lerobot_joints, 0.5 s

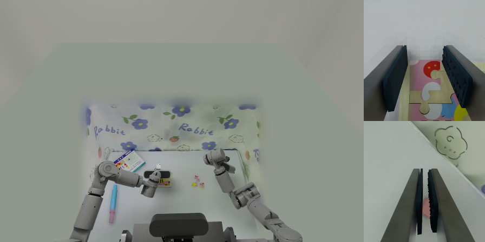R joints -46 96 65 -83 -33 120 46, 521 -353 110, 27 -60 -75, -71 -65 26, 4. L joints -14 101 -149 89 112 63 -110, 547 115 19, 57 -1 -82, -3 -100 0, 33. Camera -101 11 1239, 68 -4 -74, -3 -100 2
{"right_j1.pos": -45.9, "right_j2.pos": 96.2, "right_j3.pos": 65.1, "right_j4.pos": -82.9, "right_j5.pos": -33.1, "right_j6.pos": 120.1, "right_j7.pos": 46.4, "right_grip.pos": 5, "left_j1.pos": -14.0, "left_j2.pos": 101.3, "left_j3.pos": -148.6, "left_j4.pos": 88.8, "left_j5.pos": 111.9, "left_j6.pos": 63.4, "left_j7.pos": -109.9, "left_grip.pos": 35}

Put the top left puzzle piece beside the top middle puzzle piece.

{"right_j1.pos": -45.9, "right_j2.pos": 96.2, "right_j3.pos": 65.1, "right_j4.pos": -82.9, "right_j5.pos": -33.1, "right_j6.pos": 120.1, "right_j7.pos": 46.4, "right_grip.pos": 4, "left_j1.pos": -13.6, "left_j2.pos": 101.4, "left_j3.pos": -148.5, "left_j4.pos": 89.0, "left_j5.pos": 113.1, "left_j6.pos": 63.7, "left_j7.pos": -110.5, "left_grip.pos": 23}
